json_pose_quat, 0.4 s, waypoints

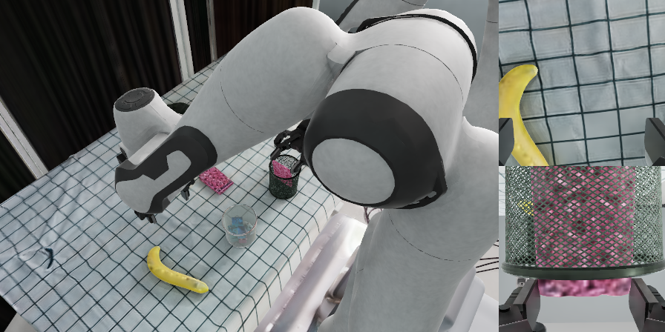R 373 4 123, -2 98 -19, -100 -2 1, 56. L 478 312 153, 0 0 -100, -9 -100 0, 85. Camera 18 548 880, 42 -48 -77, -75 -66 -1
{"right": {"position": [0.373, 0.004, 0.123], "rotation": [0.441, -0.550, 0.543, 0.456], "gripper": 0.056}, "left": {"position": [0.478, 0.312, 0.153], "rotation": [0.002, 0.999, -0.045, -0.002], "gripper": 0.085}}

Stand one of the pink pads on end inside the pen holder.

{"right": {"position": [0.372, 0.002, 0.118], "rotation": [0.434, -0.562, 0.538, 0.454], "gripper": 0.016}, "left": {"position": [0.477, 0.312, 0.153], "rotation": [-0.003, 0.999, -0.042, -0.003], "gripper": 0.084}}
